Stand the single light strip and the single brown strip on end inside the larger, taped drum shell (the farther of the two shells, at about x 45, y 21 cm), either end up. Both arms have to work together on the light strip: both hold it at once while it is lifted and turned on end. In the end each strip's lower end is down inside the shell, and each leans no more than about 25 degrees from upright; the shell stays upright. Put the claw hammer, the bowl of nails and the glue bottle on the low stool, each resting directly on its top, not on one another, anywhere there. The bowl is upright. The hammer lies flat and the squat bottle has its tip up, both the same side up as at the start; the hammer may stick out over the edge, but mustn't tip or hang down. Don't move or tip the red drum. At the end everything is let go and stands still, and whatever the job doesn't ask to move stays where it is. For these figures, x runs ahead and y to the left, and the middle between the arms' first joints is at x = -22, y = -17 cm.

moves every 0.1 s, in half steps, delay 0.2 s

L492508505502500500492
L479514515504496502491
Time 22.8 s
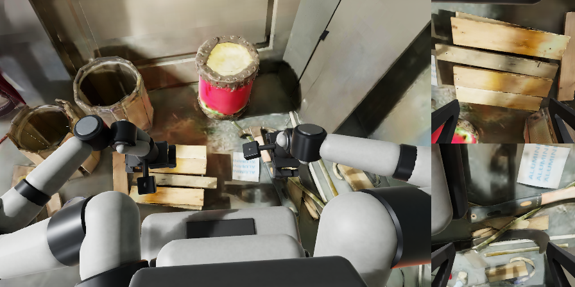C563 R548678322500600497493502600089e606589274 L459678318505600497401505489089e402620254

R502498504 L456532523508494505495e494484496
L436546534512492507500e495488492
L413560538513492511500
L411568538515490509500
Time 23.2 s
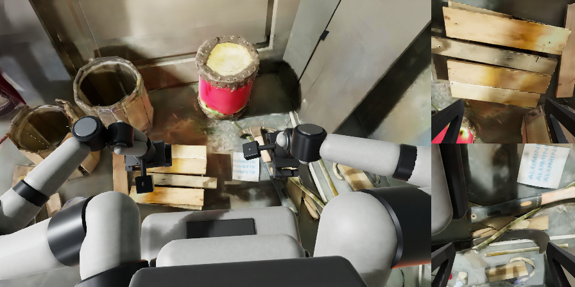C563 R548678322500600497493502600089e606589274 L455682321504600502401504488080e402620253

L407572540518490507500
L413572536518492505500
L411572536518492503500
L411570536520494503500
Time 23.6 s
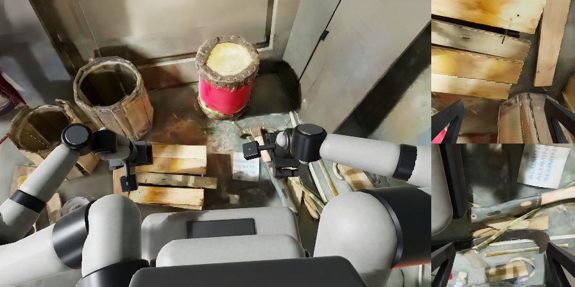C563 R548678322500600497493502600089e606589274 L436695330496599514401499483080e403626250

L411570536520494503500
L416572535520496501500
L428564533520496501500
L436558532518496501500
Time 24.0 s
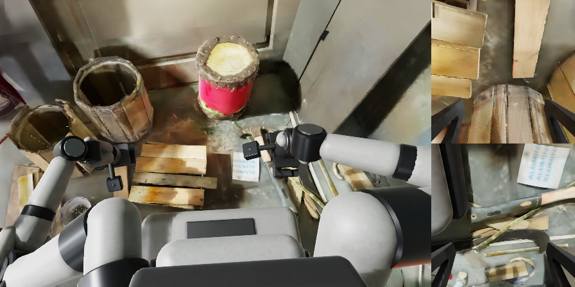C563 R548678322500600497493502600089e606589274 L417709338492596528402498480080e408638247

L467544522512500499500
L473522520510500501500
L487502521510500501500
L497496514
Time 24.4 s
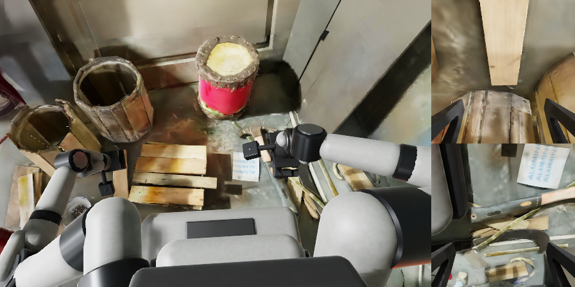C563 R548678322499600497493502600089e606589274 L406721340491593536402499479080e410641247

L496500504
L496498504
L496498506
L496498506
L496498504
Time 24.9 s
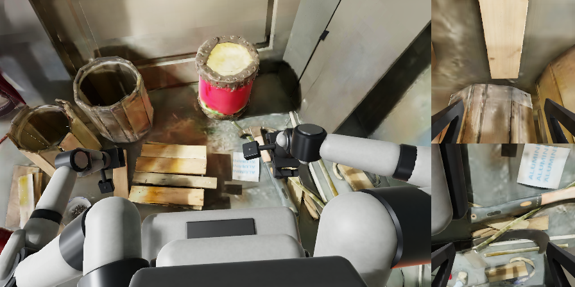C563 R548678322499600497493502600089e606589274 L406720343491592539402500479080e411641248

hold
hold
L498512504
L500522506
L501548508
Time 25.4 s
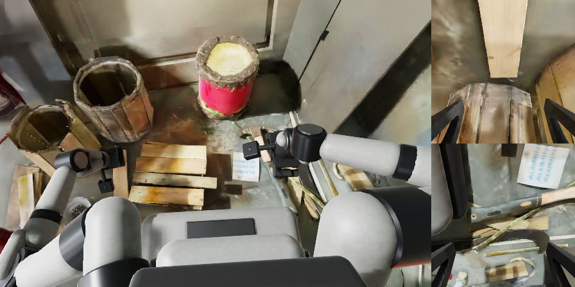C563 R548678322499600497493502600089e606589274 L405721343491591540402500479080e411641248

L501564516
L501576520
L504576526e532506568
L504558526e528496566
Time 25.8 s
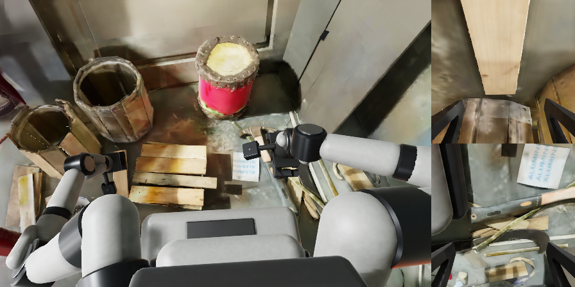C563 R548678322499600497493502600089e606589274 L404733344490592539402499478080e414644254

L498536526
L496514524
L505504516
L504502506500500498460e499480522
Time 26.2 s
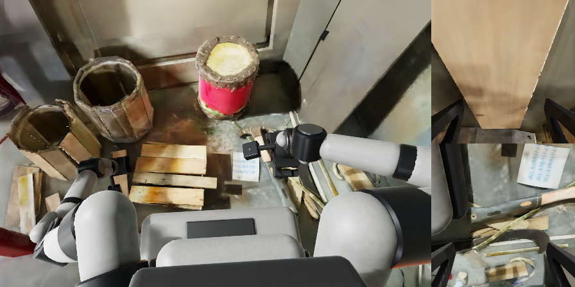C563 R548678322499600497493502600089e606589274 L403745346491592539402499478080e420645264

L500498504500500500460e492472524
L496492506500500500460
L492494503500500502460
L494494504500500500460
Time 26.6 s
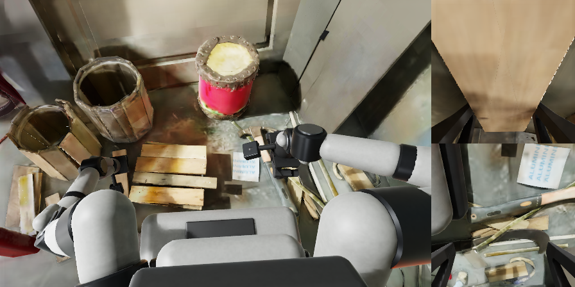C563 R548678322499600497493502600089e606589274 L405746348492592539402500479055e421643268

L496498500500498500460
L498492502
L498486500
L496472500
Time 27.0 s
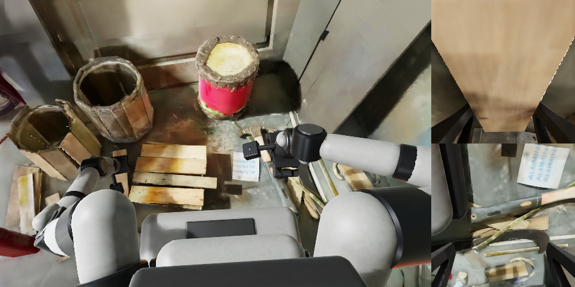C563 R548678322499600497493502600089e606589274 L405746348492592539402500479055e420642268

L500466496e470462492
L499464490e468456492
L492460493
L488462507
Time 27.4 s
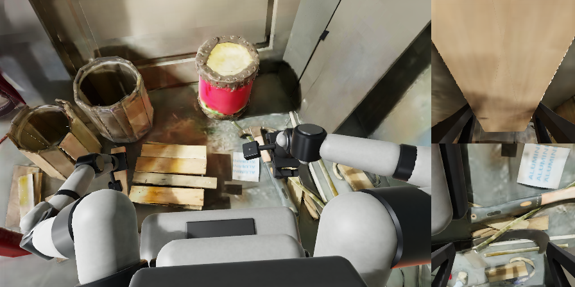C563 R548678322499600497493502600089e606589274 L405741347492592539402501478055e416638267

L492476501
L498492496
L502500494
L503504492
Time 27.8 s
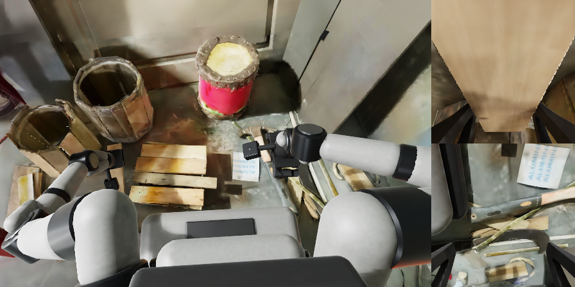C563 R548678322499600497493502600089e606589274 L403734349491591540402500478055e413634265

L503504492
L503504492
L503504492
L502504494
hold
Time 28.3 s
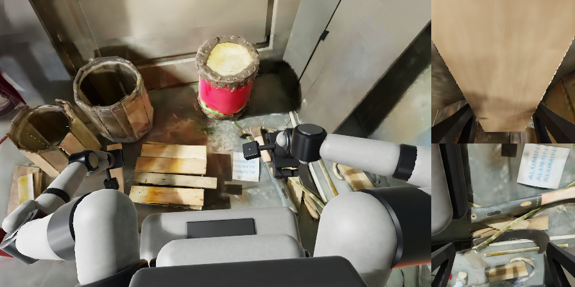C563 R548678322499600497493502600089e606589274 L403734348491591540403500478055e412633265

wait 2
L502486498502502502490
L502472498504504502490
L504440494508508507490
L505416492511508511490
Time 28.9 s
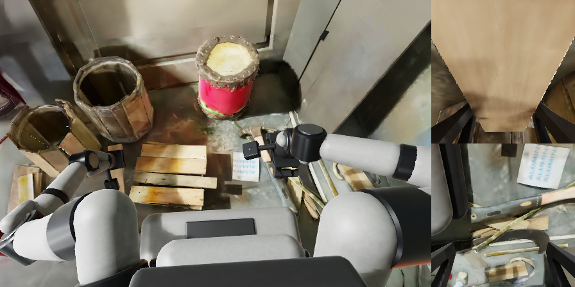C563 R548678322499600497493502600089e606589274 L405733348491591540402500479055e411631263

Re492480505 L514392493519504511490
Re490478505 L518380495525500514490
R497496508 L538388502527490510490
R493496508 L553400511530478506490
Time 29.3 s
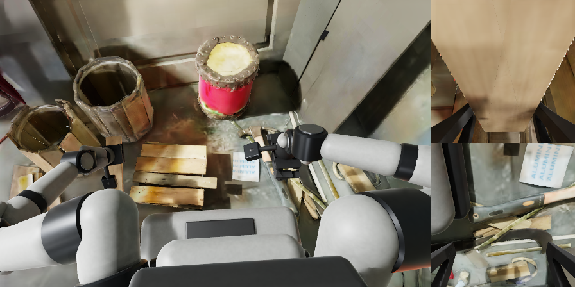C563 R549678321500600496494504600089e606588274 L409714348488586550402496483055e404618257

R498502498 L577428525526464498490
R498502496 L592450532521454489490
R492508503500502502492e489488511 L606486535511446483490
R487516513500504506492e487496519 L622512530502442476490
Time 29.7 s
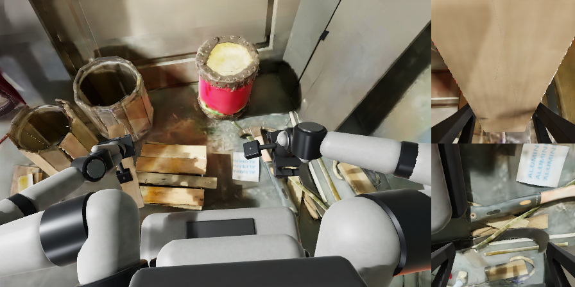C563 R548677322500600498494502600089e605587275 L421697349474575560407497463055e402610254

R472528534501508512500 L627536520492440473490
R459542545501512518500 L623550512488438473490
R443564548500518526500 L616556503484436475490e607634545
R435574546498522532500 L618552498483438477490
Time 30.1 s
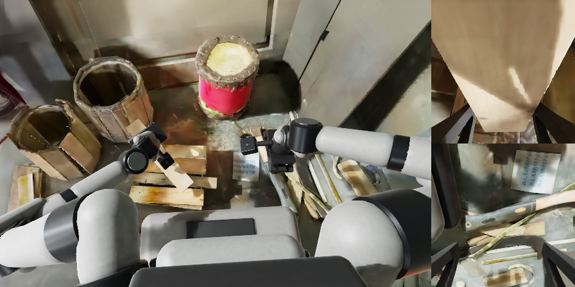C563 R544681327494600499498501600081e603590279 L442699354460580545431506428055e411631260

R437568542500520532500 L612542497485444479490
R444560534500518528500 L598534498487450483490
R461542522499514520500 L570522499493466490490
R473528514499510512500 L531496516498480498490
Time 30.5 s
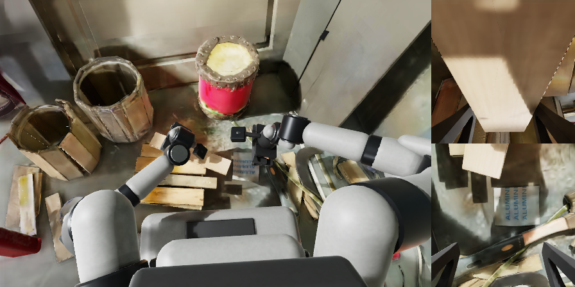C563 R533693338473596504512499599081e601604285 L463711351459590515469501405055e431650270

R488514505500506506500 L508484527506486498490
R496504504 L511492513e507486520
L506500500e503492508
L504498504
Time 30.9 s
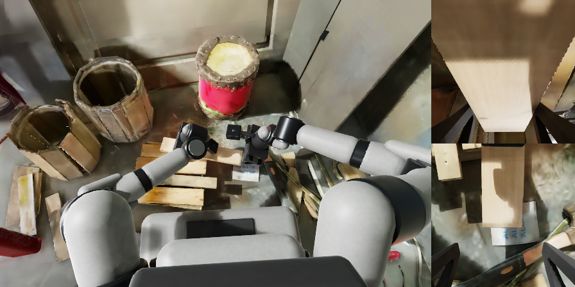C563 R528698341467594506517500598081e600612286 L469713351460591506482499402055e436644280

L499494510
L497494510
L499496508
L500498506
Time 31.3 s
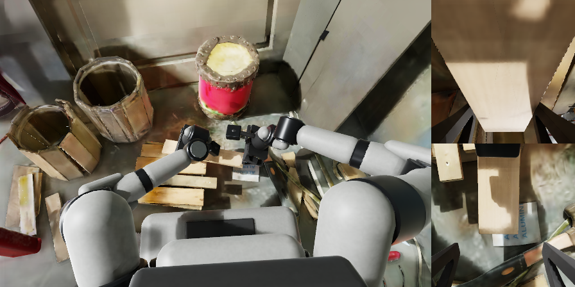C563 R528698340466594505518501598081e600612286 L471713350461592506481498402055e436644281

L502498504
hold
hold
hold
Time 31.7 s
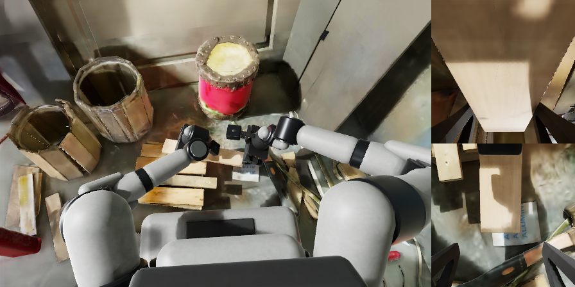C563 R528698340466594505518501598081e599612286 L471713351461592506482499402055e436644281

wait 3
R498512500
R496522500
R488544499
R482558501 Le497470520
R480560499 Le496464526
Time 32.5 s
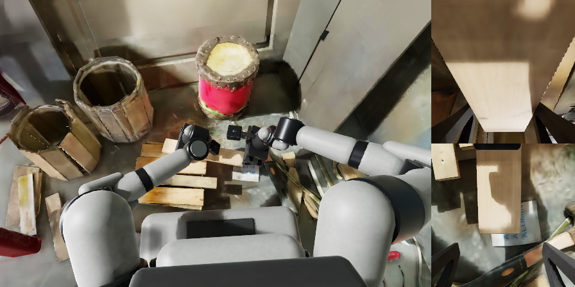C563 R528701341466594506519501598081e599614286 L471713351461592506482499402055e436643282

R480554495
R484534497 L498504496
R488520497 L498506494
R492508499500498500468 L498502498e498462524
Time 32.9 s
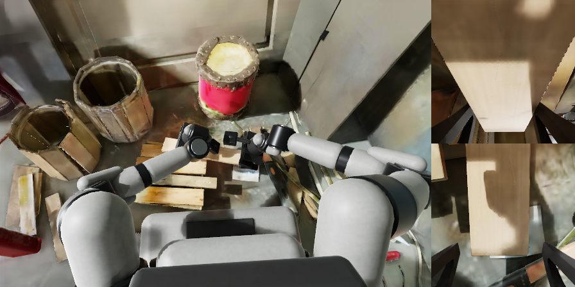C563 R526712342466594506519501598081e595620288 L471713352460592507482500402055e436640284

R494504498500498500468 L500502496e500458526
R496502498500498500482 L496494506
R500500500500498498494 L500496502
R494496502502500502494 L496488506500502502490
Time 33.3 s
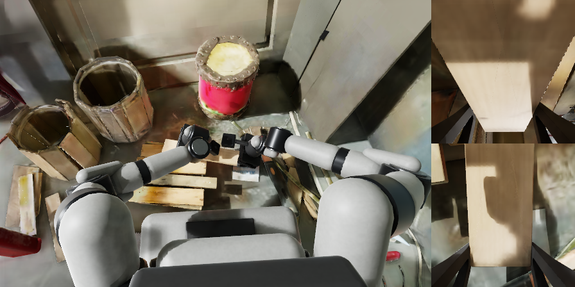C563 R524713341466594505518501598055e594622288 L471713351461592506482499402055e436636286

R488492503504502504494 L489478509502502506490
R476484506507504512504 L477454517507506514490
R462478506509506521500 L465438520509506521490e494424532
R443466510514508531500 L456410529512510529490e494398538
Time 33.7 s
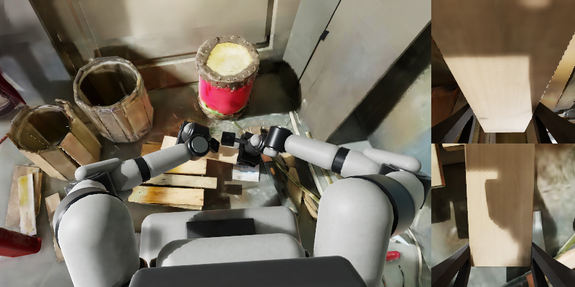C563 R523712343464593508519499598055e595623288 L469710353458590509481500402055e435633288

R433456520518510535500 L447386541518512535490
R416446527519512541500 L443366546521512541490
R408444526519514543500 L443360544521514543490
R402442530519516545500 L441358544521514545490
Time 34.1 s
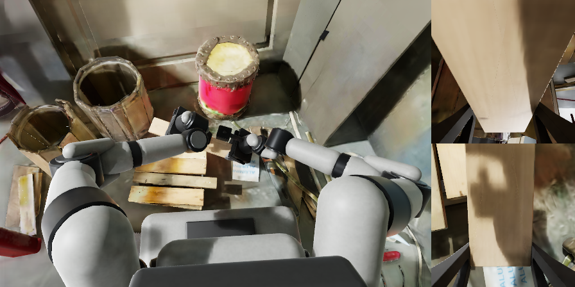C563 R512705347446582520527494596055e595627285 L461691360441578521473505404055e434616293

R400438534521514545500 L443356544523514546490
R397434537521514545500 L451356543523516546490
R389432537521514545500 L451358539521514545490
R385428541521514545500 L454362535521514545490
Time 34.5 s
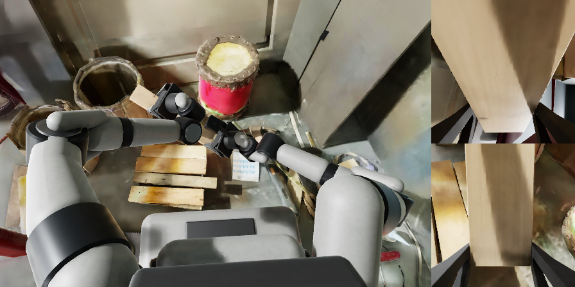C563 R493694354427557538540491591055e591638282 L451663369424552539460509409055e437593296

R385424545521514545500 L458364533523514546490
R385420547523514546500 L460368531523514546490
R383414549521514547500 L462368530523516546490
R387416545519514543500 L464380526521514543490e525442478
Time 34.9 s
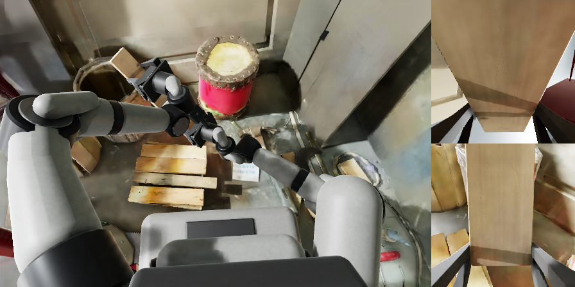C563 R472680363419526553553492585055e576650283 L443636376418520553447508415055e441577293

R393418541520512539500 L462390524520512539490e521452479
R415428537516510533500 L475414518516510531490
R430436530512508527500 L477428513514508525490
R451450519509504519500 L479450509509506519490
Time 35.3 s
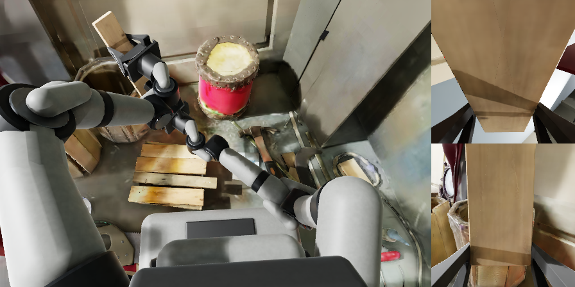C563 R452667372422496562562497578055e554657284 L438615381422490562438503422055e444568289

R463462510505502512500 L484464505505504512490
R482474505503500508490e472502496 L486480503504502506490
R488482499e482504493 L488486501e486502495
R490488495 L484494499e486502495
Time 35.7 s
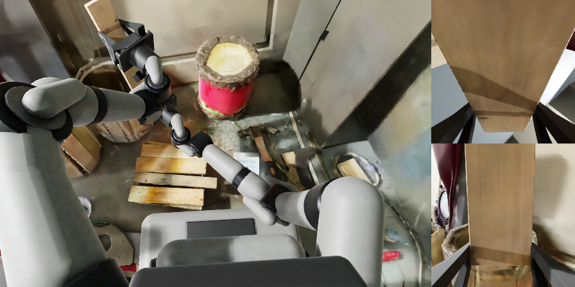C563 R444660377426485565566500575055e542657286 L436607383426478564434500425055e444566288

R492492493 L480492497
R492492493 L478496497
R492492495 L478496497
R494492496 L484496497
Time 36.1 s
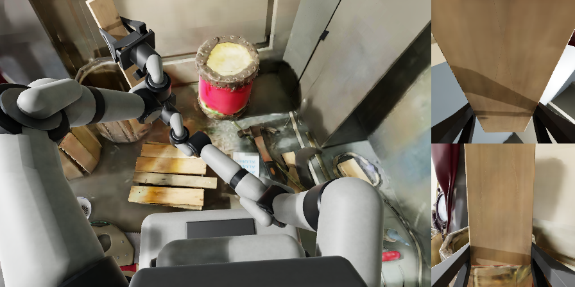C563 R444659377426483566567501575054e540657286 L437606383427477565434499425055e443566288

R496490498 L490496499
R496490498 L492496499
R498494500 L494500500
R498494500 L496500500
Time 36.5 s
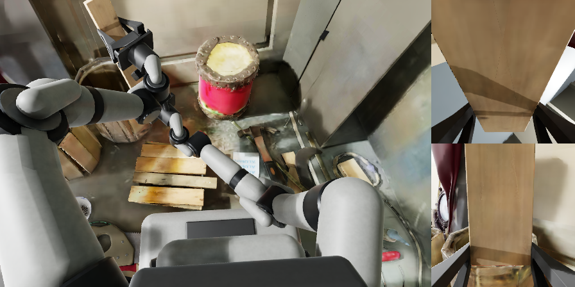C563 R443659377426483565566501575055e540657285 L436606383427477564434499425055e443566287

R498496500
R500496500
hold
L498500500500500500517
L498500500500500500517
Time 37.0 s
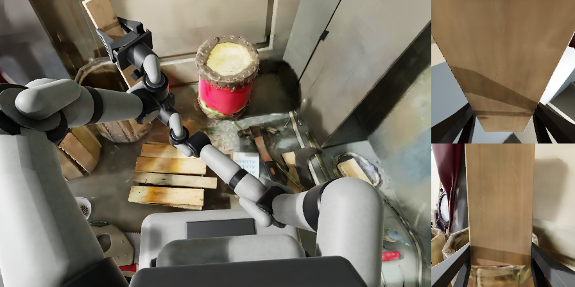C563 R443659377426483565566501575055e540657285 L436606383427477564434499425055e443566287

L498502500500498500515
R502506502
R502506502 L506500500
R502506502 L506500500
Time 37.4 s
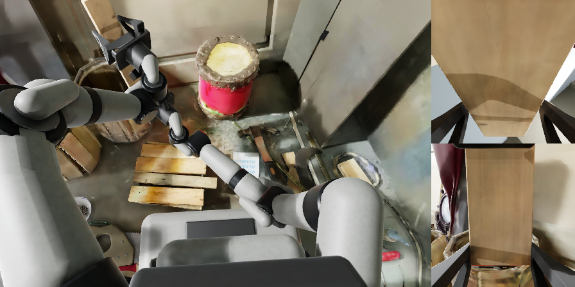C563 R443658376425482564565501576055e540657285 L435606383427477564434499425070e443566287

R502506502 L504502500
R502504500 L504502500
hold
L502496500494500494500
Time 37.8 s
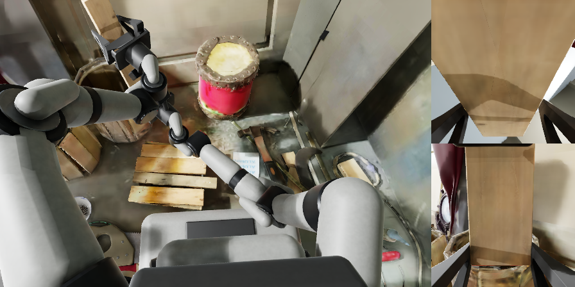C563 R443658376425482564565501576055e540657285 L435606383427477564435499424070e443565287

L500492502489500489500
L498474504479502477500
L490464503472500466500
L486448501467500456500
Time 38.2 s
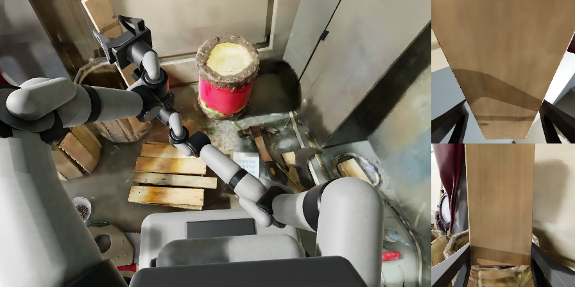C563 R443658376425482564565501576055e540657285 L435606383425486565435498424070e442563285

L482446501459498451500
L484448501463498456500
L486456501469500460500
L482474501478498473500
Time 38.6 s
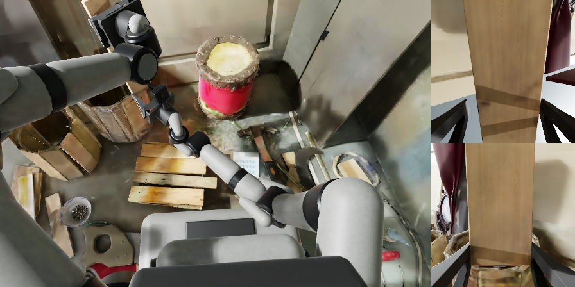C563 R443658376425482564565501576055e540657285 L436599384428528563434498425070e436556274

L484482499487498483500
L494494500493500492460
L494496500498500496460
L494498500502500500460
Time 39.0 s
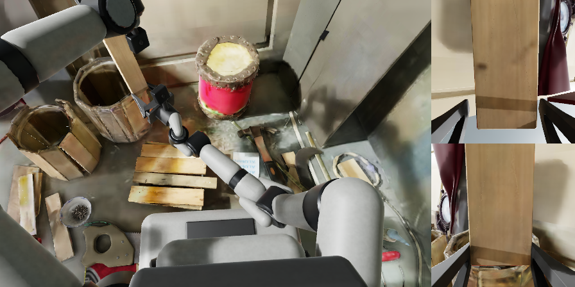C563 R443658376426482564565501576055e540657285 L434593384434549557434499425062e434553271

L494498500502500500460
R498500500502500498529 L494498500500500500460
R498500500502500498529 L492498499500500500460
R500502500500500500521 L496500502
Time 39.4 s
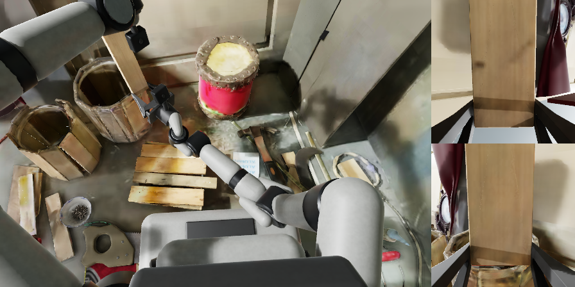C563 R443658376426482564565501576058e540657285 L434593384434550556434499425055e434553271

R500506500
R500506500
hold
hold
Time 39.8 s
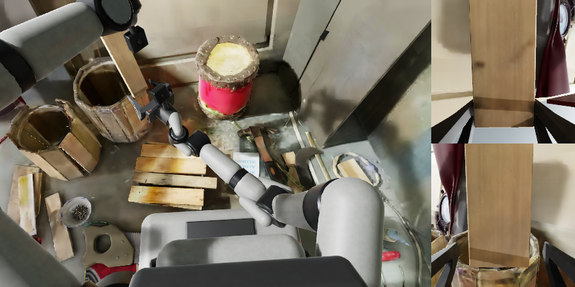C563 R443658376426482564565500576082e540657285 L434593384434550556434499425055e434553271

hold
R506506494 L493504510506502504490
R513508489 L483512517509504509490
R531516478496502498500 L464534532515506515490
R550530469492504495500 L447556543521508523490
R576556469483508489500 L441582542519508521490
R594572468475510484500 L451594539517508519490
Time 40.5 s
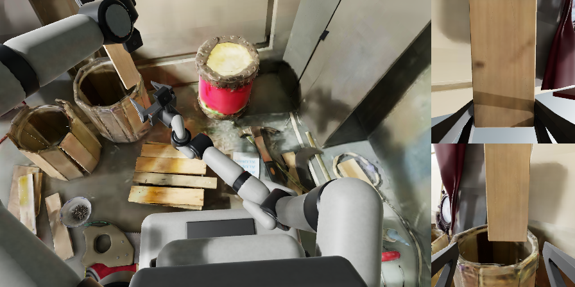C563 R446658373426482565566501575082e545659283 L429595390433538564431501428055e433556273

R608578475469512480479 L474604528509504511490
R613580481465512478479e578514445 L489612515504502504490
R619578488465514476489e566512444 L501614508e490566537
R621576490465514478500 L500614506e490570533
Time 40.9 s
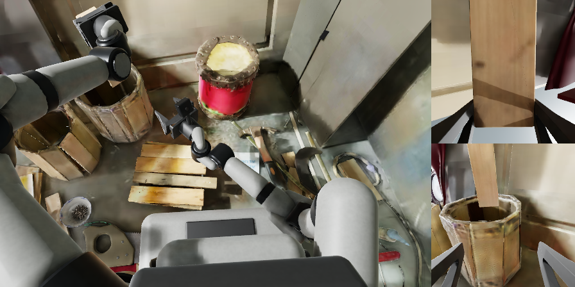C563 R464671368430502571571506570066e560662276 L419614396432524569429500430055e431567281

R615576485465514478500 L494618502
R621572492465516476500 L494612504
R619570490465514476500e538498466 L502614504
R621566490467514476500e526504466 L506614504
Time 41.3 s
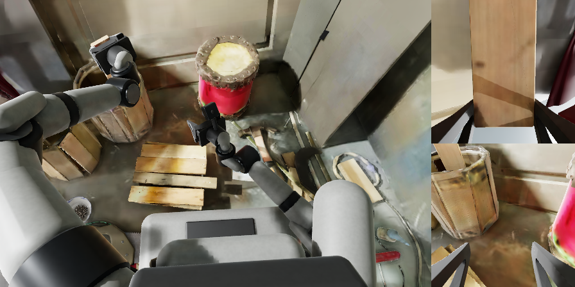C563 R488685367440531574579511560060e572662267 L418636397432523570428499430055e430580288

R613566481465514478500 L504616502
R610566477463512478500 L504614504
R617560484463514476500 L506596504
R621558486465514476500e505502492 L508584503
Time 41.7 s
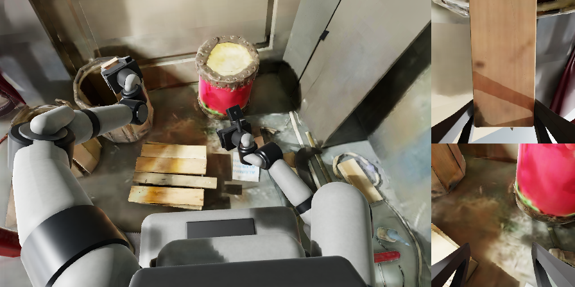C563 R512700365455557568587510549060e579662263 L417658398432523570428499430055e433595293

R619558484462516475500e490508499 L510558503
R612562479457516477500 L508536505
R587554482459514481500 L508514505e502522500
R583538493465516482500e478498537 L506506502e496514498
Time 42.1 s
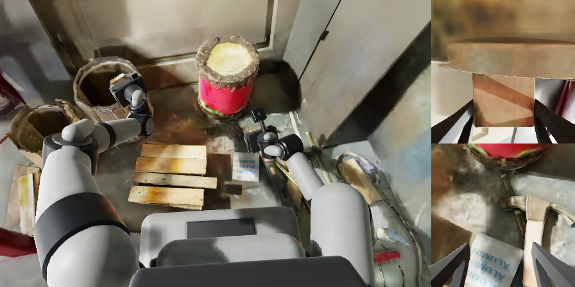C563 R539712362476581554593504536060e581661263 L417674398432524570428498431055e437607296

R554518501477512486500e472504530 L498504498500500500519
R522514499482506495500 L492502497500498500519
R504506498490502499500 L496500498500498500517
hold
